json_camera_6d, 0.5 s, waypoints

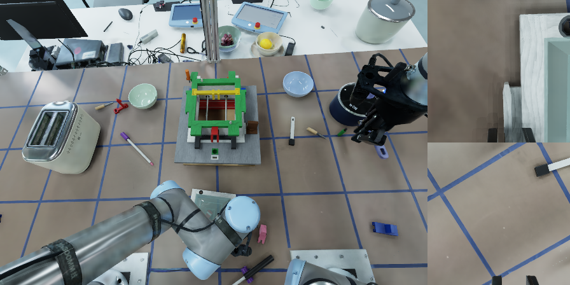R 362 -20 495, 6 41 91, 48 -81 33, 21. L 81 283 714, 6 42 91, -99 -10 11, 20. Camera 795, -6 -41 -91
{"right": {"position": [0.362, -0.020, 0.495], "rotation": [-0.873, -0.422, 0.244, 0.484, -0.809, 0.333], "gripper": 0.021}, "left": {"position": [0.081, 0.283, 0.714], "rotation": [-0.140, 0.904, -0.405, -0.989, -0.104, 0.109], "gripper": 0.020}}

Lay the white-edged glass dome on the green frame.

{"right": {"position": [0.362, -0.021, 0.495], "rotation": [-0.873, -0.422, 0.244, 0.484, -0.810, 0.332], "gripper": 0.020}, "left": {"position": [0.062, 0.253, 0.664], "rotation": [0.096, 0.902, -0.421, -0.994, 0.111, 0.010], "gripper": 0.020}}
